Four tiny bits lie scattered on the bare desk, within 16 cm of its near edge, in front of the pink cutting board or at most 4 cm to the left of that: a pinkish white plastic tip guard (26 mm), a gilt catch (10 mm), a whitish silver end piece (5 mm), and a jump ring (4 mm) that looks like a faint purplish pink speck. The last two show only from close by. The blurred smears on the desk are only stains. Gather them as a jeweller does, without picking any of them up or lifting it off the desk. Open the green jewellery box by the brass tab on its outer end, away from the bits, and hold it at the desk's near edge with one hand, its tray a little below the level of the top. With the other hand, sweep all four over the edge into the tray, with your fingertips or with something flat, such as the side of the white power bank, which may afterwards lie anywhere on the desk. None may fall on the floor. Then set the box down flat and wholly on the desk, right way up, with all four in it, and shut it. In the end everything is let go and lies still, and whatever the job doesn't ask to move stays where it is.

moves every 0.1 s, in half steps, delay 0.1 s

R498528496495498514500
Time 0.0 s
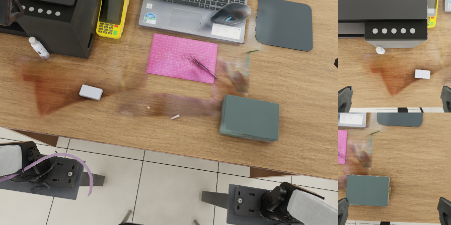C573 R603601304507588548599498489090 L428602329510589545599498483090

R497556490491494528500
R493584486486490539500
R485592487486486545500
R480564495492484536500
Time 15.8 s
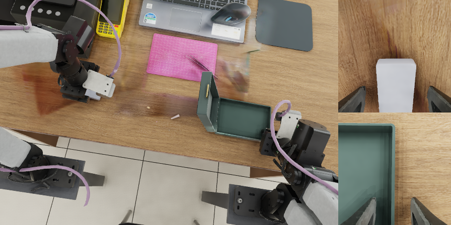C573 R592678287510582557599499484034 L455677316509599494477496403063

hold
hold
hold
R500500500500500500466 L500500498500500500464
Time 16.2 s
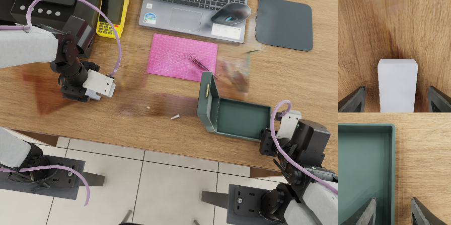C573 R592678287510582557599499484034 L455677317509599494477497403063

R500500500500500500466 L498500498500500500464
R500500500500500500486 L500500500500500500481
L500500500500500500493
L500500500500500500493
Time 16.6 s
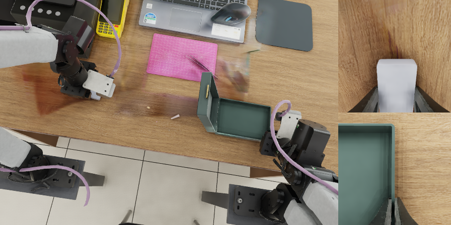C573 R592678287510582557599499484003 L455677317509599494477496403034

L500500500500500500493
R492472500500498502498 L500478500
R482444497500498504498 L500454500
R454448490 L512450499500494500490
R430458492502502506498 L526446505502490498490
R417476488502506508498 L536454510504486498490
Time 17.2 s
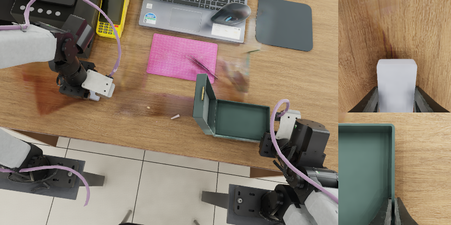C573 R585673286508582557600497491003 L456674315509599493478495403034

R450482493502516508498 L526466507502486498490
R464474490508524506498 L532472508504482498490
R462466490512528507498 L540476508504478498490
R439462483516520507498 L552476511506476498490
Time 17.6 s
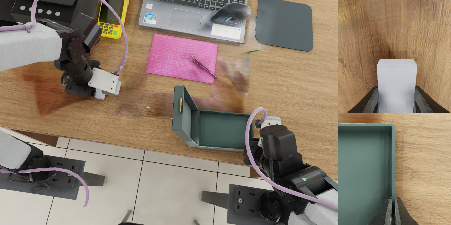C573 R575675279506585552600496494003 L460672314508599492484494401034

R456466490514522509498 L541478514506480498490
R463466488516530509498 L539482516504478498490
R457466488518532509498 L541486516504476498490
R435466479518526509498 L549488515504474498490
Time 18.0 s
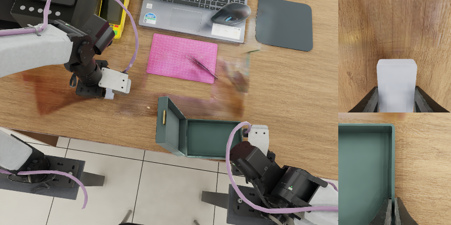C573 R566675272507585552600494496003 L467671314509599494493495400034

R448468489515526513498 L541490514504478498490
R452470489515530515498 L543488516504476498490
R447472483515526513498 L547488521506474498490
R429474472515520511498 L555488521506474498490
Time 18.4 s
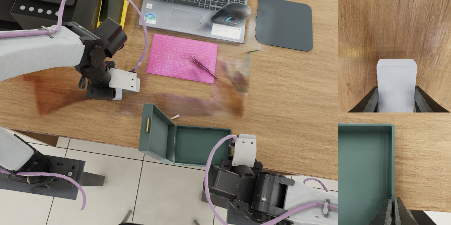C573 R558674266509585552600494492003 L473671313508599494502494400034

R439474485515518513498 L545488518506478496490
R441474485515520515498 L545488520506476496490
R441476481515518511498 L547488521506476496490
R429478470514514507498 L557488519506474496490
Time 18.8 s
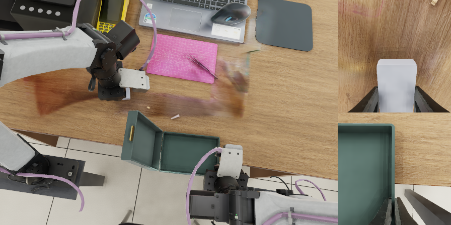C573 R548674260509584553599496489003 L479671313508600496512495401034

R443478481514512507498 L547488519506480496490
R447478481512512507498 L547488519506478496490
R453480479512512503498 L547488521506476498490
R449482475512508501498 L551488519506478498490
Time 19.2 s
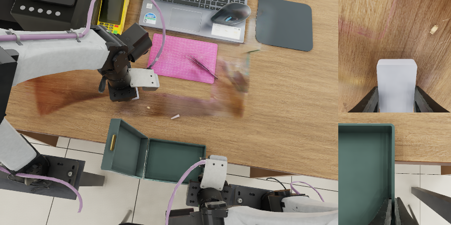C573 R537674254508584554599499487003 L485671313508600497521495402034

R453482478510508501498 L545488516506480496490
R474482491510508501498 L529488516504484498490
R484482495508508498498 L527488517504484498490
R488482497510506497498 L529488518504486498490
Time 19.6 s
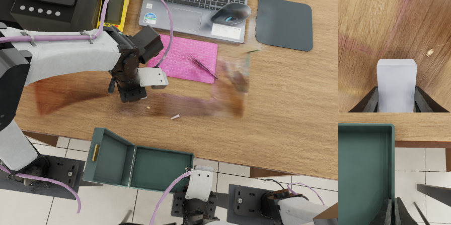C573 R529674250507584554599501486003 L490671314509600498529496404034

R486482495508504494498 L531488514504488498490
R484482497510504497498 L527488511504490498490
R488482499508504496498 L523488513504490498490
R492482502510504497498 L521490513504490498490
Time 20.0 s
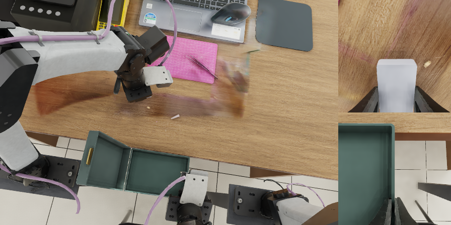C573 R526674247507584554599501485003 L493671313509600498533496406034

R494482502510504495498 L521490515504492498490
R492482502510502495498 L523490513504492498490
R494482506510502495498 L521488513504494498490
R500482508510502497498 L517488513504496498490
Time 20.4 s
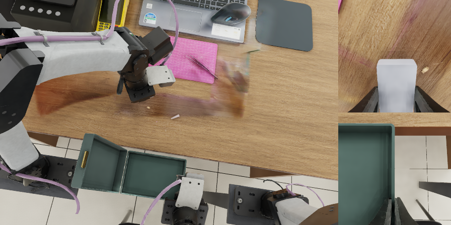C573 R524674245507584554599501485003 L495671313509600499536496407034

R505482510510504497498 L513488515504496498490
R507482512510502495498 L511488515
R507482512510502495498 L509490515
R505482512510502495498 L511488515
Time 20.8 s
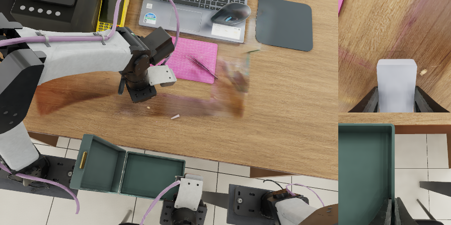C573 R524674245508584554599501485003 L495671314509600499537496407034

R505484512508502496498 L509490513
R503486512508500496498 L506494508
R503490512508500498498
R499492510506500500498
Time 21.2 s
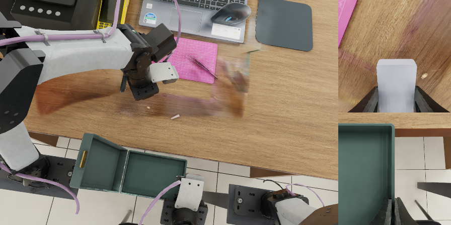C573 R525672246510582556599499484003 L496670315510599500538497407034

R498494508
R498496504
R498498502
hold
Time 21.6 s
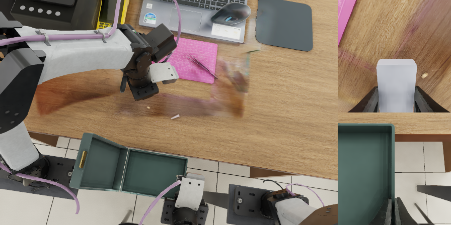C573 R525672247510581557599499484003 L496670315510600500538497407034

hold
hold
R498524498 L516502497500514500490
R496548496 L534502492500528500490
R498576496 L549502487500542500490
